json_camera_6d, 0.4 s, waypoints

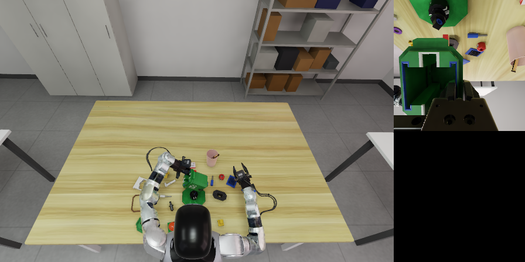R 219 188 1006, -19 -71 68, -88 42 20, 40. L -32 220 1005, 71 50 50, 7 -75 65, 9. Camera 1116, 3 -65 -76
{"right": {"position": [0.219, 0.188, 1.006], "rotation": [0.428, 0.562, 0.708, -0.884, 0.424, 0.197], "gripper": 0.040}, "left": {"position": [-0.032, 0.220, 1.005], "rotation": [-0.702, 0.426, 0.570, 0.073, -0.753, 0.654], "gripper": 0.009}}

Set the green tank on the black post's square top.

{"right": {"position": [0.265, 0.168, 0.995], "rotation": [-0.127, 0.661, 0.740, -0.984, 0.010, -0.177], "gripper": 0.040}, "left": {"position": [-0.001, 0.229, 0.990], "rotation": [-0.854, 0.017, 0.521, 0.325, -0.763, 0.558], "gripper": 0.000}}
